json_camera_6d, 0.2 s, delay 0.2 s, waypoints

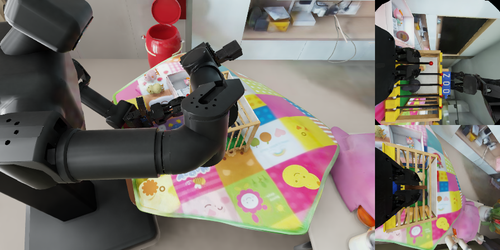R 141 -113 877, 47 36 81, 31 79 -53, 12. L 0 -95 995, 94 -35 3, 31 79 -53, 8. Camera 915, 0 -56 -83
{"right": {"position": [0.141, -0.113, 0.877], "rotation": [0.828, -0.498, -0.259, 0.309, 0.789, -0.531], "gripper": 0.012}, "left": {"position": [0.000, -0.095, 0.995], "rotation": [-0.160, -0.510, -0.845, 0.309, 0.787, -0.534], "gripper": 0.008}}

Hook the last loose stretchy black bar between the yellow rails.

{"right": {"position": [0.138, -0.115, 0.877], "rotation": [0.824, -0.502, -0.263, 0.309, 0.787, -0.534], "gripper": 0.000}, "left": {"position": [0.009, -0.100, 0.994], "rotation": [-0.162, -0.507, -0.846, 0.302, 0.791, -0.532], "gripper": 0.000}}
